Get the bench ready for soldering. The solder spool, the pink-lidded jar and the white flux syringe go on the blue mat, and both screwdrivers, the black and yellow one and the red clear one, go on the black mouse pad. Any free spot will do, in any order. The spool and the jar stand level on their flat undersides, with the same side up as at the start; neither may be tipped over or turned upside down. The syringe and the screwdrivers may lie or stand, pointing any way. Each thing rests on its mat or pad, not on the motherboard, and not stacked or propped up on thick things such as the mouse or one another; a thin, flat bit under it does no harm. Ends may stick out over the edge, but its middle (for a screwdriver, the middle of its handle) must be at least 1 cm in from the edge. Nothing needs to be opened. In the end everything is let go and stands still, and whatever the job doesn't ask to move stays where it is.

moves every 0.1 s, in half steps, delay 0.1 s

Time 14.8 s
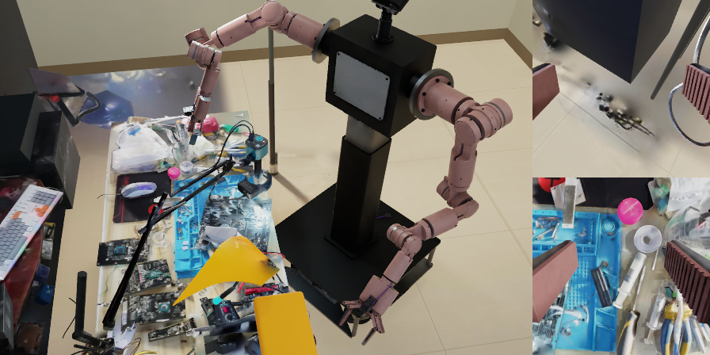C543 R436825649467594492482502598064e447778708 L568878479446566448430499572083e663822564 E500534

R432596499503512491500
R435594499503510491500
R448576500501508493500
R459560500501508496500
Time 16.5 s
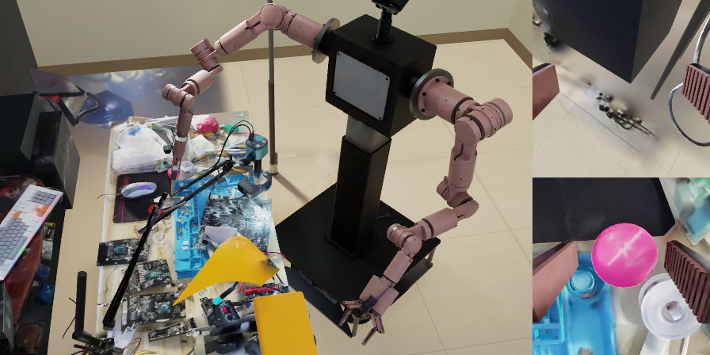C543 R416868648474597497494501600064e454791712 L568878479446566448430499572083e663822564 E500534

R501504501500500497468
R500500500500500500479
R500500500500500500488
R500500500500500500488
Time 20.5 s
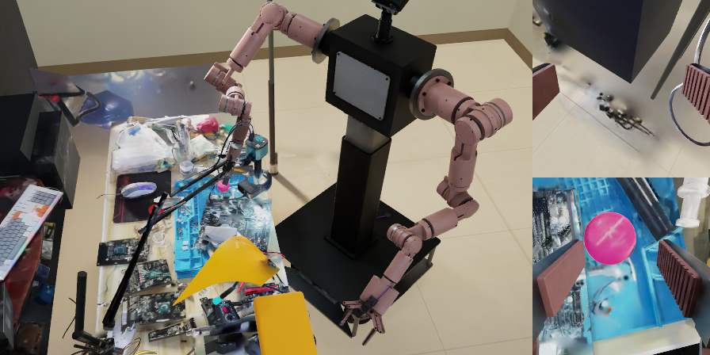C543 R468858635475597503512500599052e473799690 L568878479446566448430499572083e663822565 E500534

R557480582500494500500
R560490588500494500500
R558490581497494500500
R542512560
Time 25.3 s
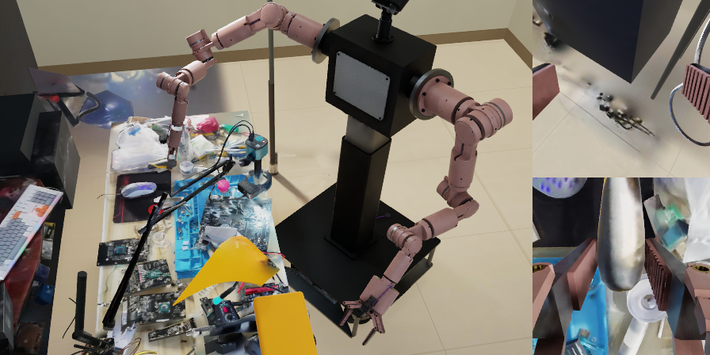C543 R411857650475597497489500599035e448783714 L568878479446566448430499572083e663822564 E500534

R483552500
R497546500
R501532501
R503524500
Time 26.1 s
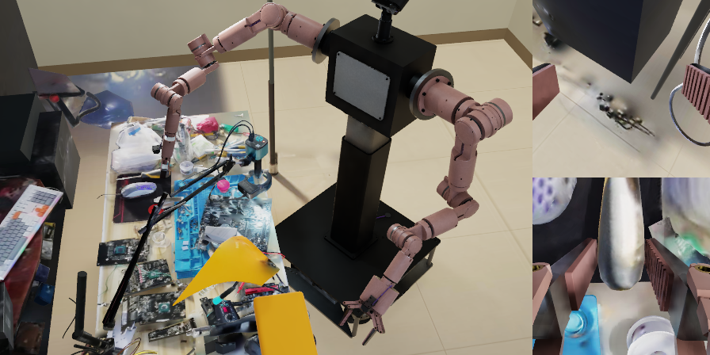C543 R405869649475597497490501600041e451786712 L568878479446566448430499572083e663822564 E500534

hold
hold
hold
R500472500
R500442500
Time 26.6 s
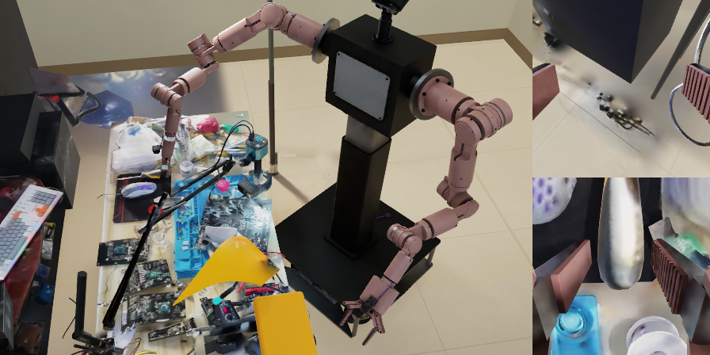C543 R406868650475597497490500600046e450786712 L568878479446566448430499572083e663822564 E500534

R510436507499512501522
R523436511499524501522
R534458513500538500514
R540480516500552500500
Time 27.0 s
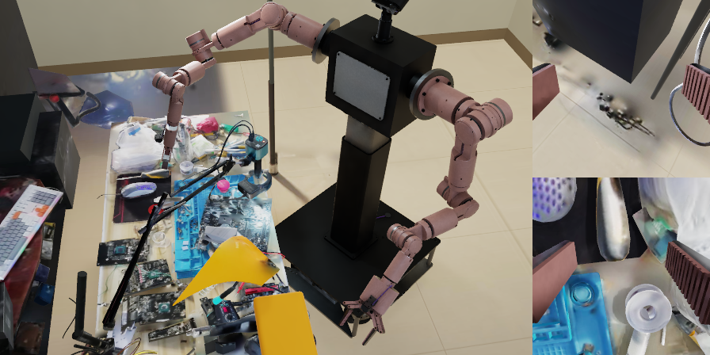C543 R410856652475597501505500600067e448783712 L568878479446566448430499572083e663822564 E500534

R546488519500552500500
R549490519500552500500
R549492519500552500500
R547494517500552500500
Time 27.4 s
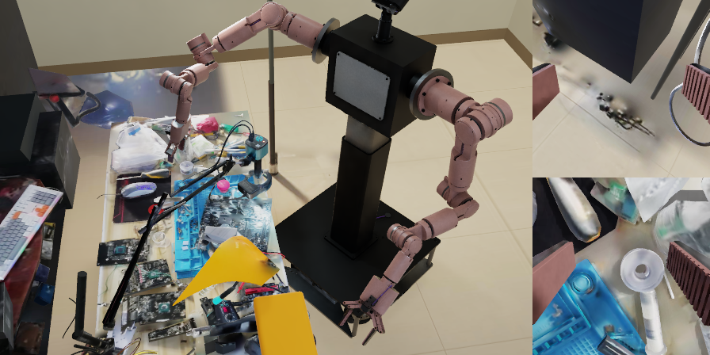C543 R420853657477597512546500589068e450785709 L568878479446566448430499572083e663822564 E500534

R537514513500536500500
R527530509500518500500
R516520507500508500500
R504504501
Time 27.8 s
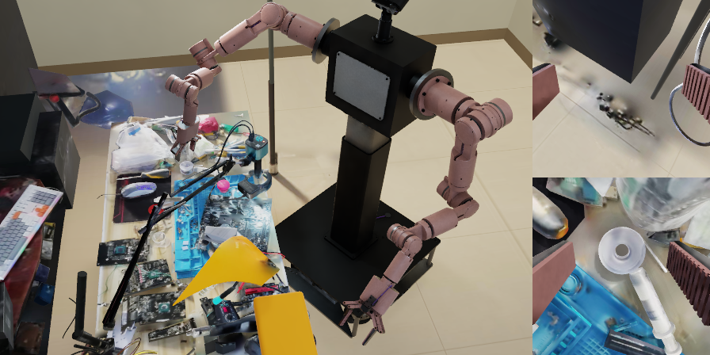C543 R427855660480597517566500576068e453788707 L568878479446566448430499572083e663822564 E500534

hold
hold
R500524500
R500546500
R500548503
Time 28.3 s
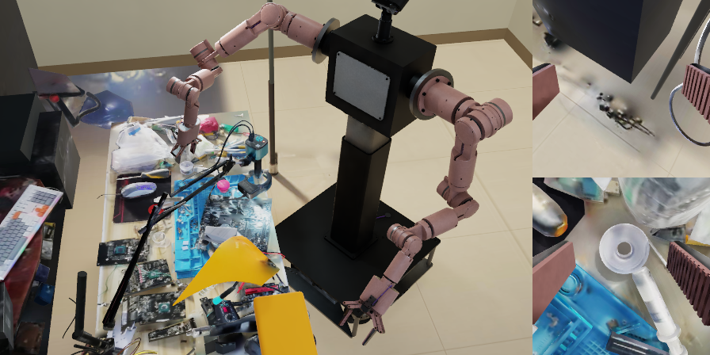C543 R427859659480597516566501575068e454790707 L568878479446566448430499572083e663822564 E500534

R499542501
R501532501
R501524501
R501524501
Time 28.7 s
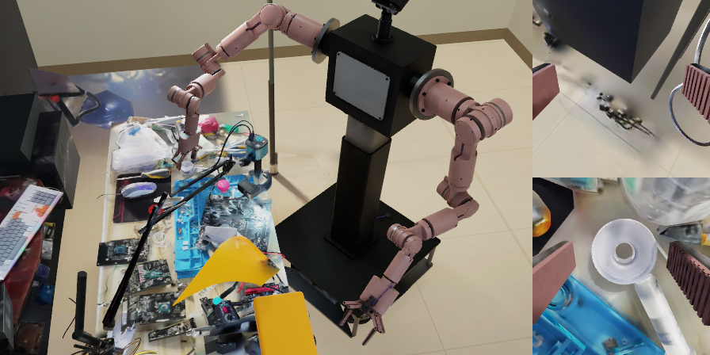C543 R426867659480597516566501575068e456793708 L568878479446566448430499572083e663822564 E500534

R501524501
R501512501499500499471
R500502500499500499471
R500500500500500500480
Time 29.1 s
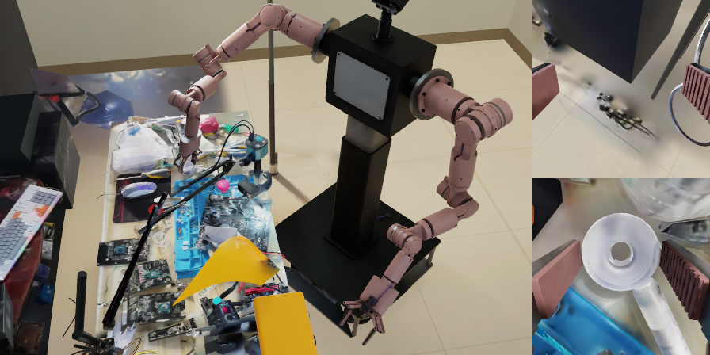C543 R427871660481597516566501575056e457794708 L568878479446566448430499572083e663822564 E500534

R500500500500500500487
R500500500500500500487
R500500500500500500487
R500474500
R500446500
R497436497
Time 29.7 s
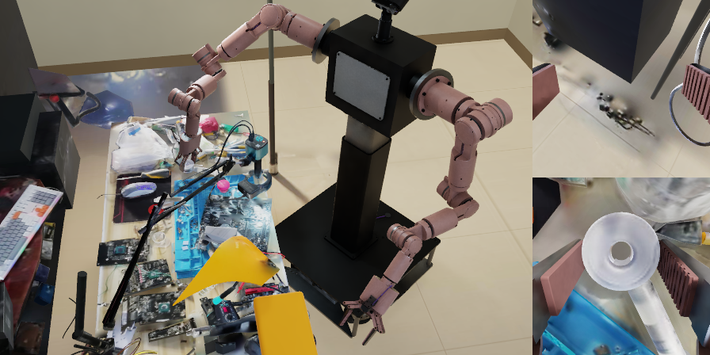C543 R428868660481597517566500575053e457793708 L568878479446566448430499572083e663822564 E500534

R497436497
R497464497
R497494500
hold
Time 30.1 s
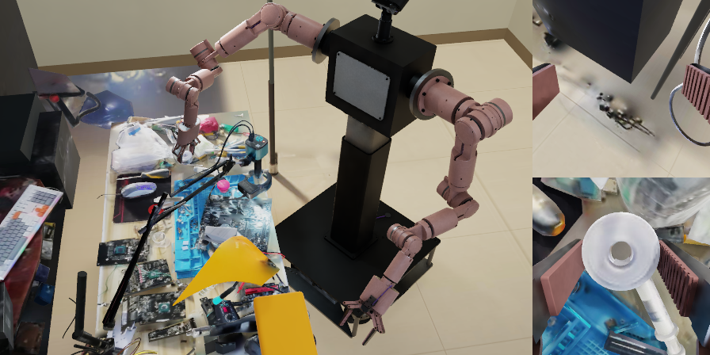C543 R427857659481597516566501575053e454790707 L568878479446566448430499572083e663822564 E500534

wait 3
R528498485500490500490
R557498469500480500490
R584500456500472500490
R602498448501466499490
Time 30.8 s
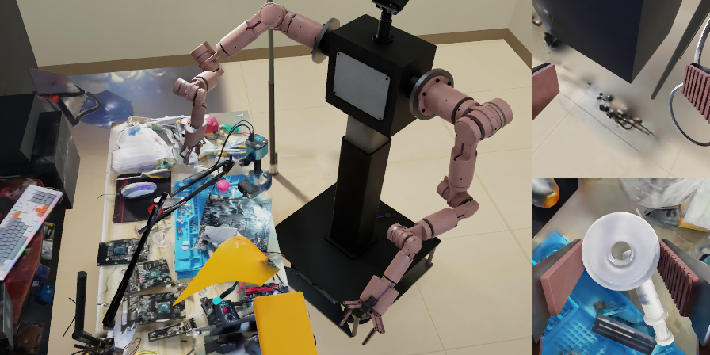C543 R435857656479597514558500582053e456791705 L568878479446566448430499572083e663822564 E500534

R609496444500462500490
R610496442500462500490
R612498441500462500490
R612498441500460500490
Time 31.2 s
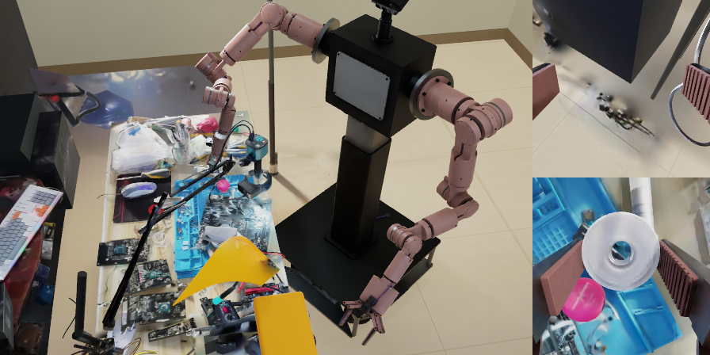C543 R456857646477597510537499593053e463794697 L568878479446566448430499572083e663822564 E500534

R606498447500462500490
R601500447499464499490
R566528466500478500490
R531554485500492500490
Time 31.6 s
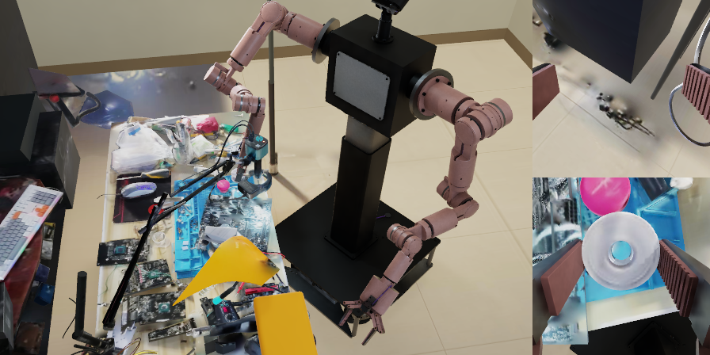C543 R480857633475597501507500600053e474796686 L568878479446566448430499572083e663822564 E500534

R511548497
R503536503
R501528501
R501524501
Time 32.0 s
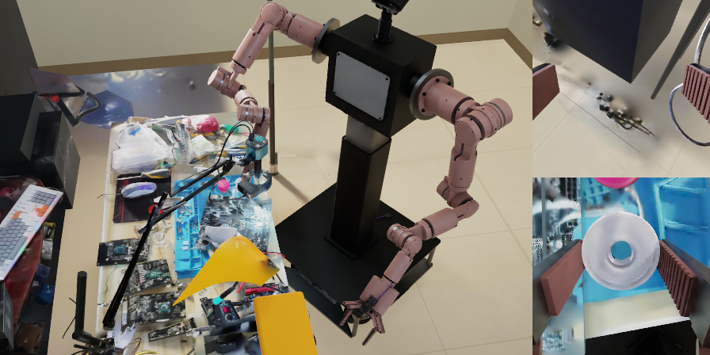C543 R482866631475597501505501600053e477799687 L568878479446566448430499572083e663822564 E500534

R500514500500500500514
R500504500500500500513
R500500500500500500510
hold
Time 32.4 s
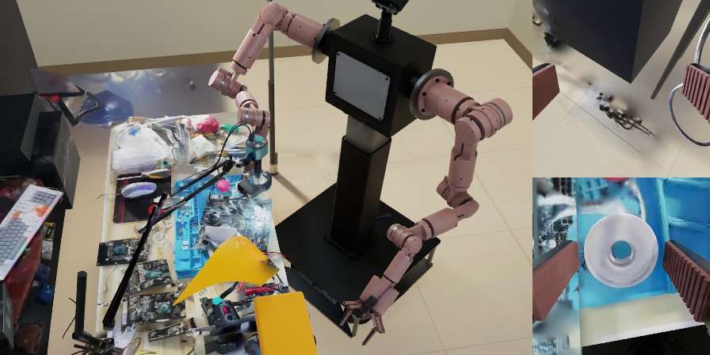C543 R483869631475597501505501600063e478800688 L568878479446566448430499572083e663822564 E500534

hold
hold
R500486500e501486499 L500486500e500486500
R500472500e501472499 L500472500e500472500
R500466500e500464500 L500466500e500466500
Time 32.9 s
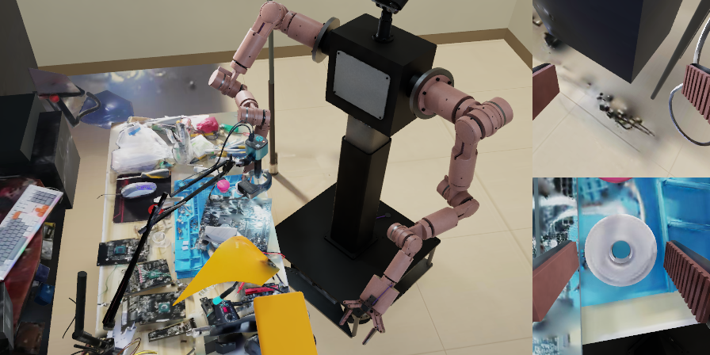C543 R483868631475597501505500600064e478799688 L568877479446566448430499572083e663821564 E500534

R500466500e500464500 L500466500e500466500
R500464500e501464499 L500464500e500464500
R500464500e501464499 L500464500e500464500
R500464500e500464497 L500466500e500466500
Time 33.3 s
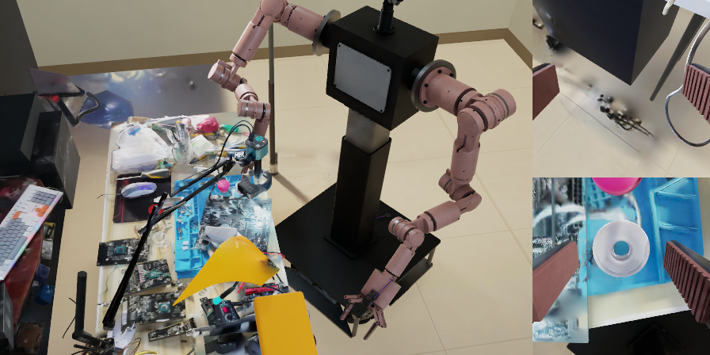C543 R483861631475597501505500600064e478792688 L568870479446566448430499572083e663814564 E500534

R500466500e500464497 L500466500e500466500
R500466500e501464499 L500464500e500464500
R500464500e501464499 L500464500e500464500
R500464500e501464499 L500466500e500466500
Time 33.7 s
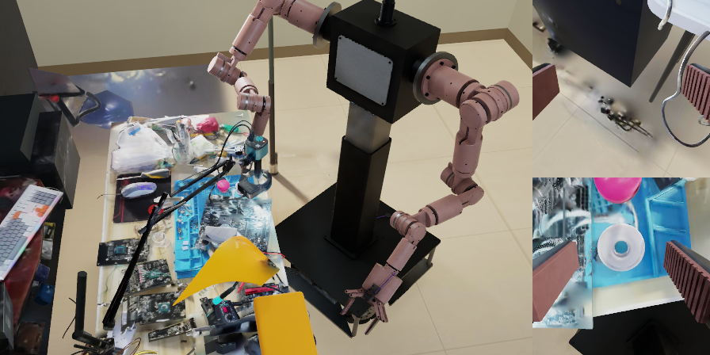C543 R483853631475597501504500600064e478784688 L568862479446566448430499572083e663806564 E500534

R500464500e501464499 L500466500e500466500
R500468500e501466499 L500466500e500468500
R500482500e501480499 L500480500e500482500
R500494500e501494499 L500494500e500494500
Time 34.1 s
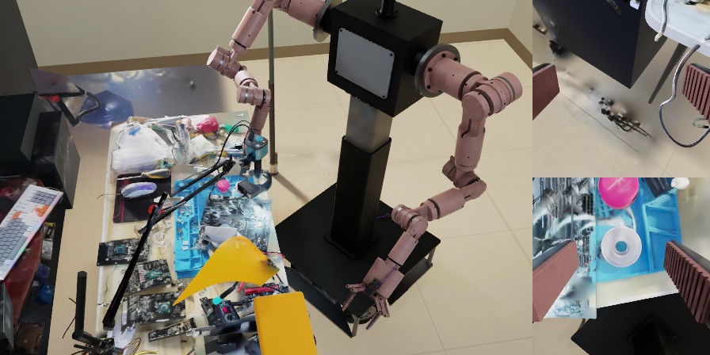C543 R483847631475597501504500600064e478778688 L568856479446566448430499572083e663800564 E500534

Re501498499 Le500498500
Re500498497 Le500498500
Re501498499 Le500498500
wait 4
R502502532501502501470
R503506566502506504470
